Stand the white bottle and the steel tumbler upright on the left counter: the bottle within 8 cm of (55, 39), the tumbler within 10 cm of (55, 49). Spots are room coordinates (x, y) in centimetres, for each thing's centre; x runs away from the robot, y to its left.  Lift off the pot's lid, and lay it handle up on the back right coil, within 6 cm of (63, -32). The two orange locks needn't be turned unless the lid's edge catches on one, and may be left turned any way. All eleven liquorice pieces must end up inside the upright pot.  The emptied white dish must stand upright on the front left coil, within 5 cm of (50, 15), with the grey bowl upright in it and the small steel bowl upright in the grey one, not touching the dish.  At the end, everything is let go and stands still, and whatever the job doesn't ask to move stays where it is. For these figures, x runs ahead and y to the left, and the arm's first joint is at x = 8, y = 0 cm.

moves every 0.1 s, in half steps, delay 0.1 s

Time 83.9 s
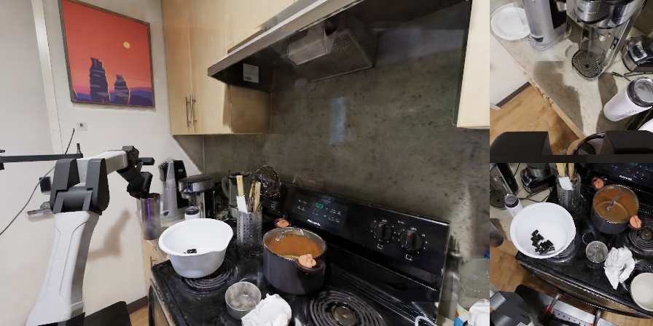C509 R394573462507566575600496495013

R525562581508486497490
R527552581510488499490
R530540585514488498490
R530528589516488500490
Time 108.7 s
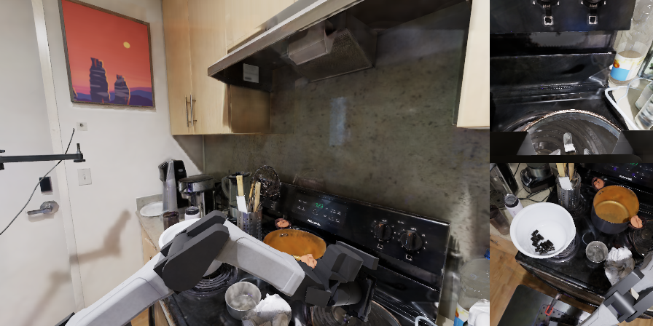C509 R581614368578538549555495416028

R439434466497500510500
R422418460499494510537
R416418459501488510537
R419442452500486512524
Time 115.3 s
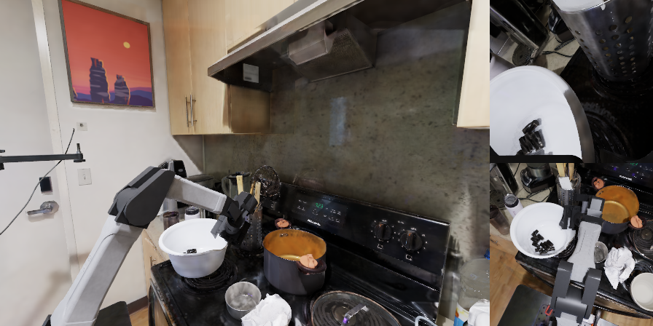C509 R480605432483559579588545485066

R512522516503504492500
R512524515501504494500
R512524513501506494500
R511520509501506494500
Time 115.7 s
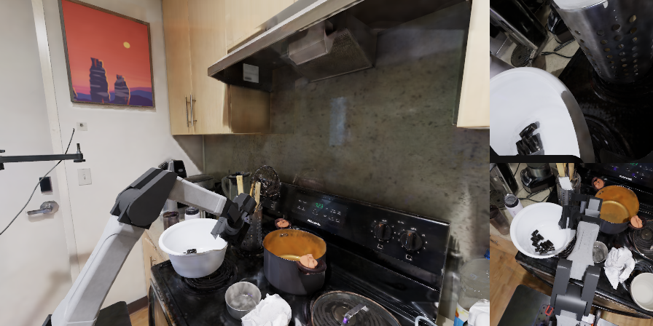C509 R480607434484559579589544485066

R513512506501504494500
R515508504501504492500
R515508504501504492500
R515508504501504492500
R515508504501504494500
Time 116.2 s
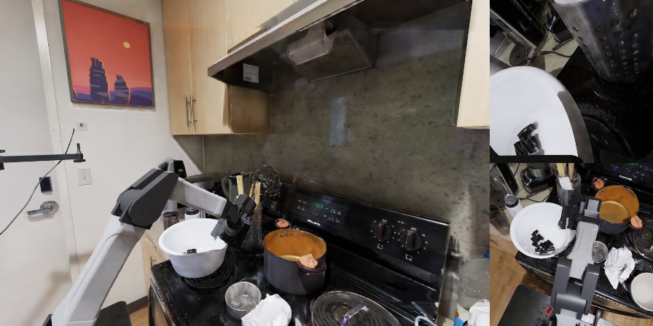C509 R480608434484559579588544485066

R510508503501504494500
R506508501
R502506500
hold
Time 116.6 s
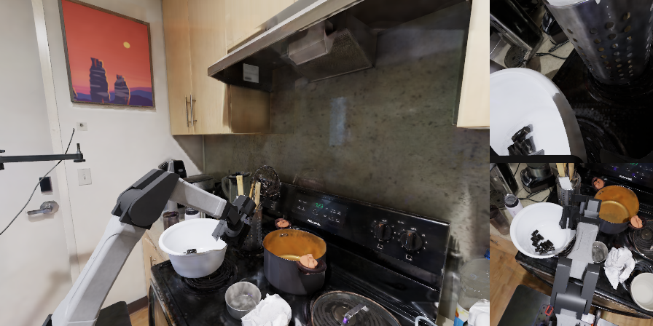C509 R481609435487559579589542483066

hold
hold
hold
hold
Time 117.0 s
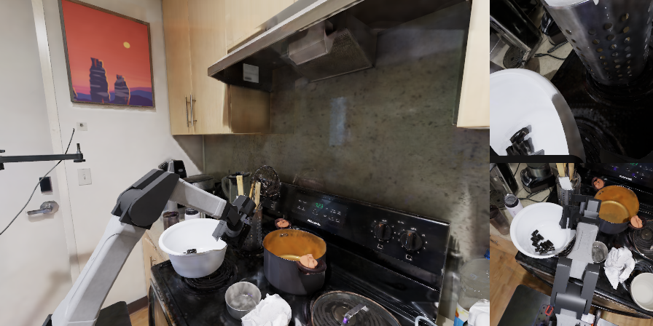C509 R482609435488559580590541483066

R498498498500498502460
R500498498500498502460
R500498498500498502460
R500498498500498502470
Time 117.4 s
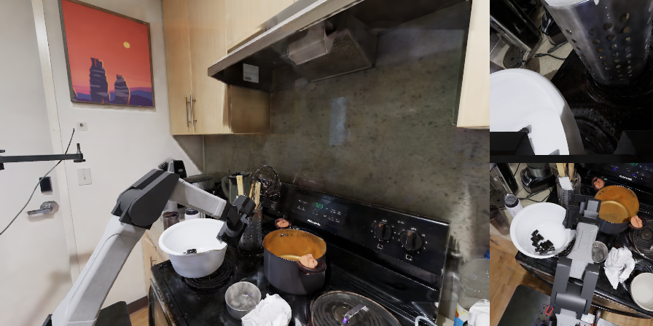C509 R482609435488559580590541483022

R498498498500498502486
R498496498500500502487
R498496500500500502488
R498496500500500502488
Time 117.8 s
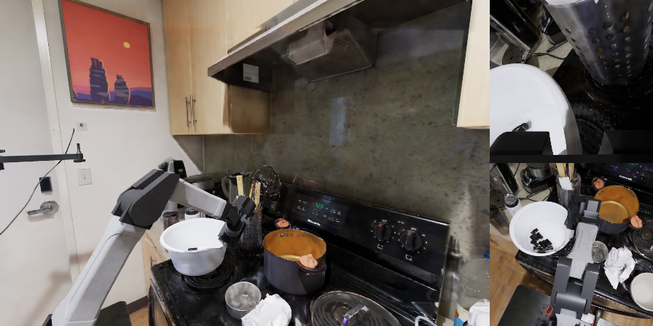C509 R482609435488559579590541483012

R498476500
R498458500
R496432501
R498406502
R501384508506498499490
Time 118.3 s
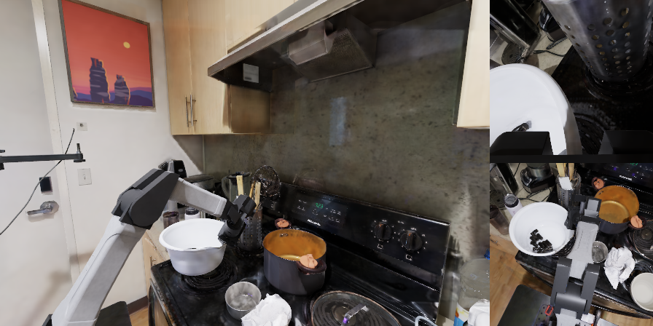C509 R481608434487562578589542482012

R501372508510498499490
R497394505510498499490
R490420501508498499490
R486436498508498499490
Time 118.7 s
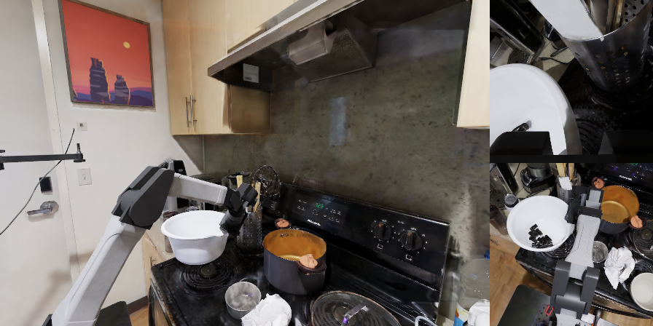C509 R483600435487562578589541482012

R488436500508498499490
R494434503512498496490
R495432505512498496490
R497432506513498494490
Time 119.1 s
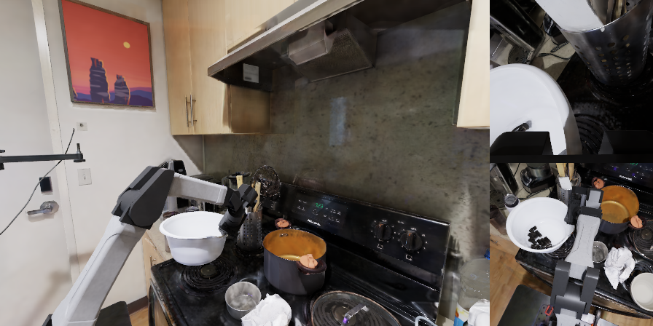C509 R482600434486563576588543481012

R499438508513498494490
R499454508512498496490
R497480506506498501490
R496506503
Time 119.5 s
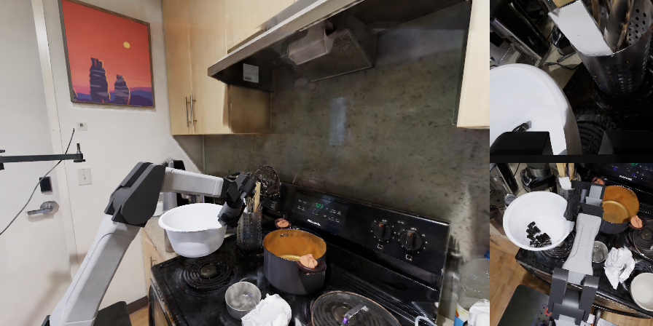C509 R482590435488559580590540484012

R498518500
R498520500
R498520500
R500518500
R500518498
R500518500
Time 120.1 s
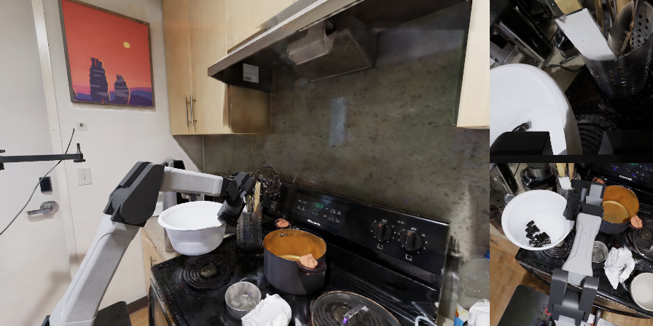C509 R482589435487558580590541485012

R500518500
R500518500
R500518500
R500514500
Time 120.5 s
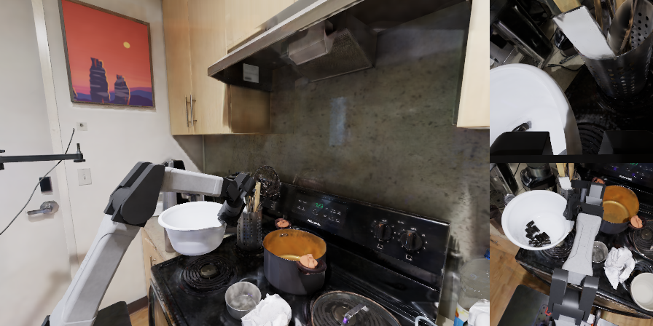C509 R482590435487559580590541485012

R500508498
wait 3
R507486475499500496490
R514472452
R525450420499498490490
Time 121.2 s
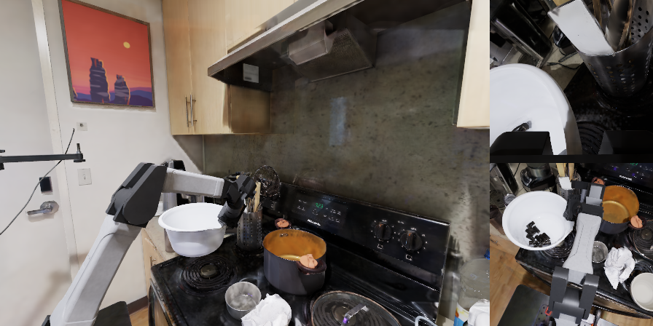C509 R482591435486559579589542484012

R538426392500498486490
R546398381501498480490
R547378383503498475490
R551368396504500469490
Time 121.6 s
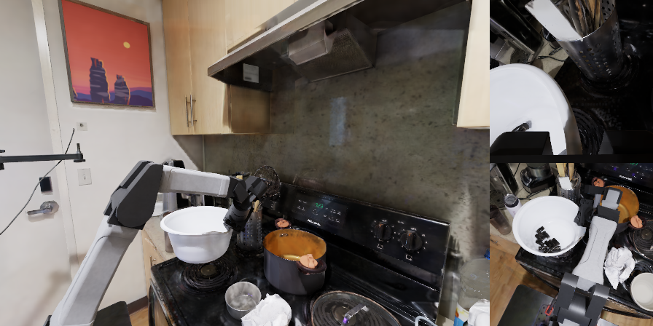C509 R490588420489563577589540480012

R552368406503502465490
R557372412499506462490
R561376413497512460490
R571380416492518455490
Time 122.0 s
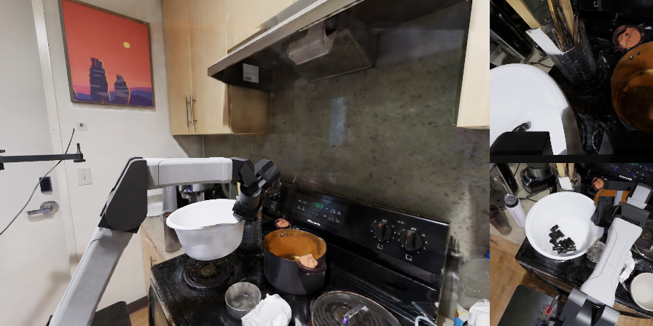C509 R501573408500562579593530477012

R578388417489524451490
R582396422489530449490
R585404428489534447490
R588406434489538447490
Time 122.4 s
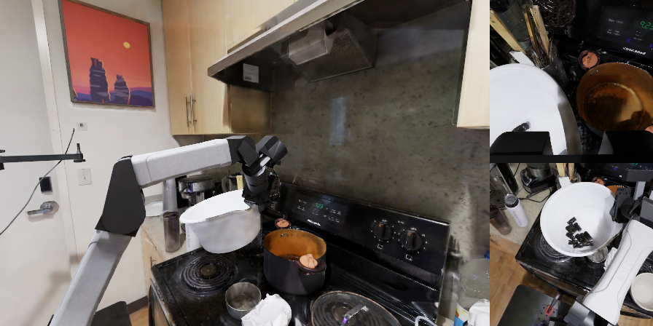C509 R513560399520561577593512466012

R595394439492540443490
R604382446497542436490
R612378450501546433490
R617376452501548431490
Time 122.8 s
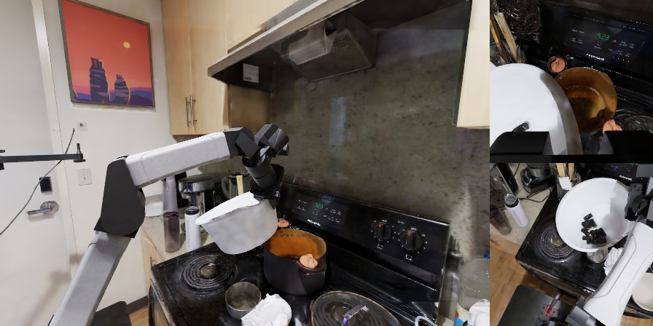C509 R524554393540561569588496452012

R589384460502538441490
R592376461504538439490
R600376462506540437490
R584386466504534443490
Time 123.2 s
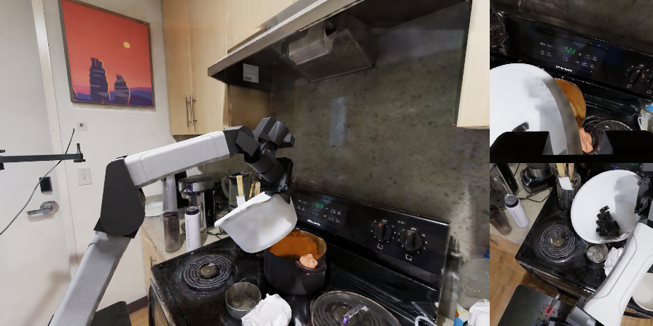C509 R534549390558554561579482441012

R594382467506538439490
R577396471505530447490
R593394471502534441490
R605396472501538435490
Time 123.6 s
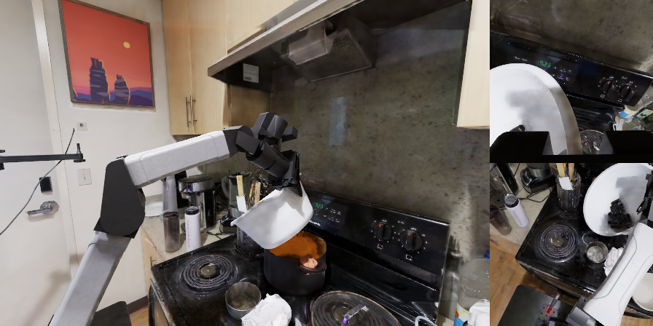C509 R542543387571545555569472433012

R593406473500534441490
R599406472495534436490
R601404472489534433490
R598400479482528426490
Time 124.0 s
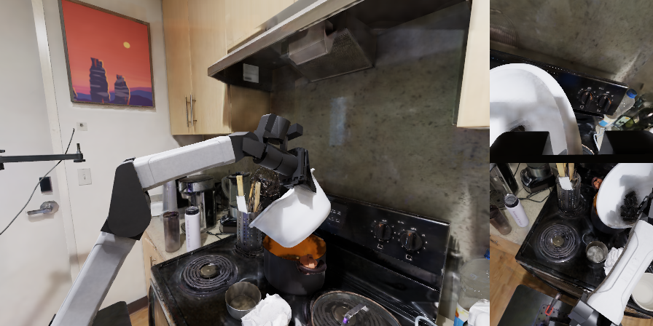C509 R552540386582534547557463427012

R589396486475524423490
R557384502471514421490
R530374516467506422490
R508378529466500426490
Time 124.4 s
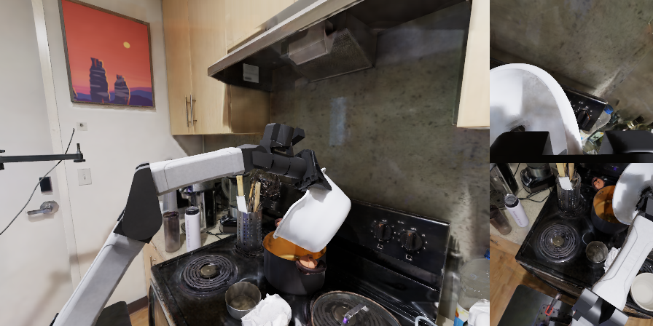C509 R562538388588522541546444432012

R493378535464498430490
R484374534467500434490
R480368529469502434490
R477368525471504435490
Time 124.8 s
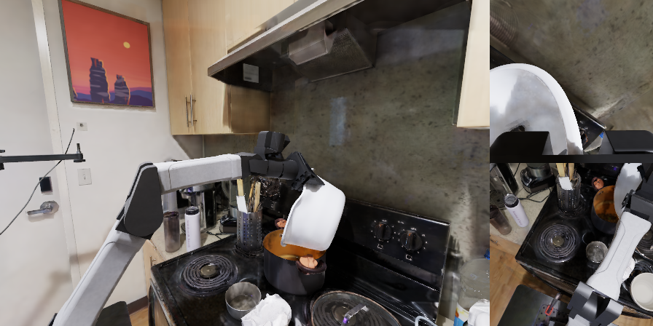C509 R560538399586517549543426449012

R477376521471506437490
R472382518472508441490
R472382516472508441490
R470384514470508442490
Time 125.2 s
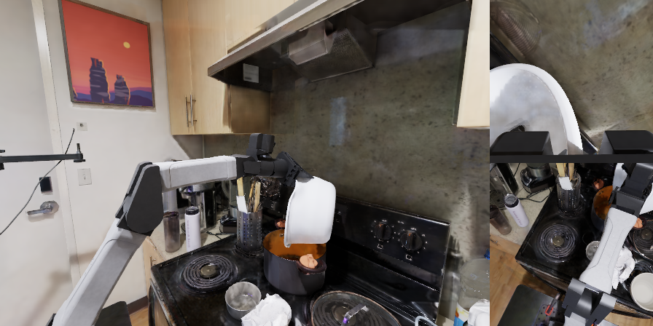C509 R555536410583514554537414465012

R470386514470508442490
R469390510470508443490
R467392509470510443490
R466394505470510443490
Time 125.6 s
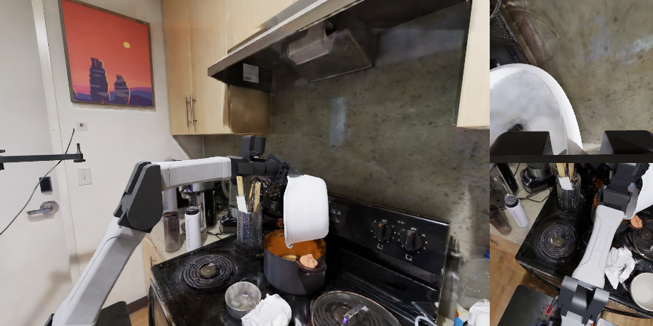C509 R549536419580514559530406482012

R464396503470510443490
R462394499470510443490
R459388495472510443490
R456380490472510441490
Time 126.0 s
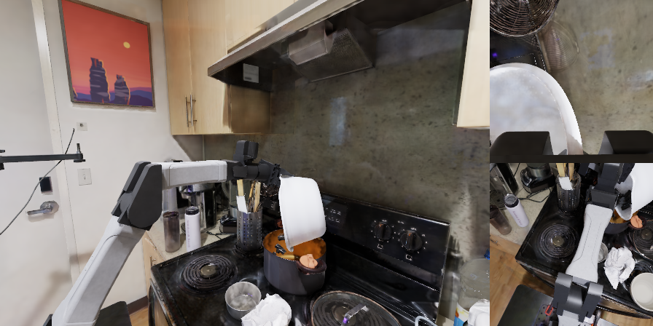C509 R544540427577518561522402502012

R455374484476510441490
R466366470485514446490
R479360461496516452490
R489354451504518455490
